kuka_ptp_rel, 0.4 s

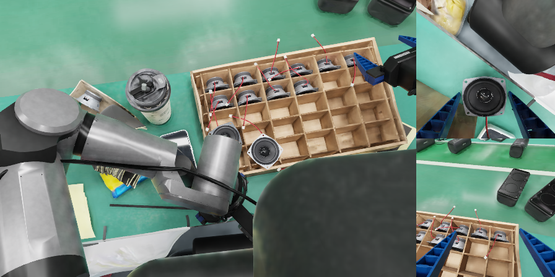R joints -2 -28 -23 -125 132 -73 75, 431 -312 226, 75 23 -62, 29 -96 -1, 101. L joints -73 33 -98 -119 -120 -62 -59, 158 28 37, -13 -12 -98, -66 75 0, 76. Camera 122 70 873, 23 -2 -97, -9 -100 0

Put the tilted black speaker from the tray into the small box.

L: PTP_REL {A1 -2.94, A2 2.68, A3 2.50, A4 -4.47, A5 3.58, A6 -2.03, A7 -0.64}
